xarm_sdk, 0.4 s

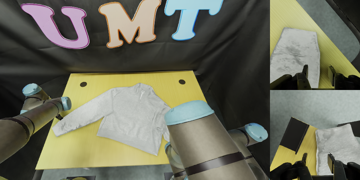R 188 -545 59, 0 0 -100, -42 91 0, 44. L 442 498 59, 0 -1 -100, 68 74 0, 44. Camera 15 -21 901, 61 -3 -79, -4 -100 1
right.set_servo_cartesian([187.7, -545.3, 58.5, 180.0, 0.0, -155.3])
right.set_gripper_position(430)
left.set_servo_cartesian([442.1, 498.3, 58.7, -179.7, 0.1, 137.5])
left.set_gripper_position(430)

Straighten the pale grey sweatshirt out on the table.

right.set_servo_cartesian([187.7, -545.6, 54.8, 179.9, 0.0, -155.2])
right.set_gripper_position(428)
left.set_servo_cartesian([443.3, 499.2, 54.5, -179.7, 0.1, 137.5])
left.set_gripper_position(429)
